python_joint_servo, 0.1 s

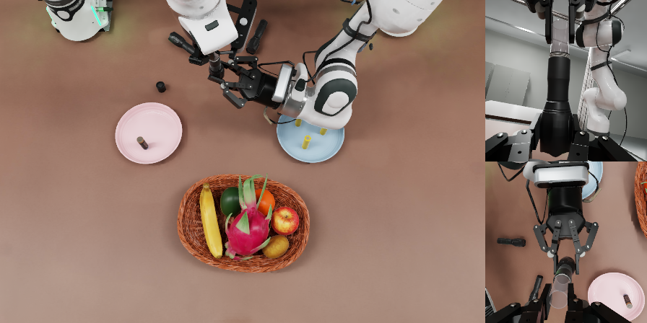R joints 16 18 38 -83 0 92 -19, 369 -45 378, -21 4 -98, 93 -29 -21, 23. L joints -19 36 -18 -122 -113 90 148, 350 -45 266, -21 -92 34, -94 28 18, 38. Camera 856 33 1050, -33 -2 -94, 0 100 -2
right.servo_j([0.272, 0.317, 0.666, -1.454, 0.006, 1.601, -0.332])
right.gripper.move(0.023)
left.servo_j([-0.339, 0.621, -0.319, -2.124, -1.968, 1.567, 2.591])
left.gripper.move(0.038)

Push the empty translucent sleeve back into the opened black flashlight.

right.servo_j([0.260, 0.298, 0.665, -1.515, 0.013, 1.642, -0.343])
right.gripper.move(0.000)
left.servo_j([-0.338, 0.623, -0.324, -2.114, -1.966, 1.556, 2.593])
left.gripper.move(0.000)
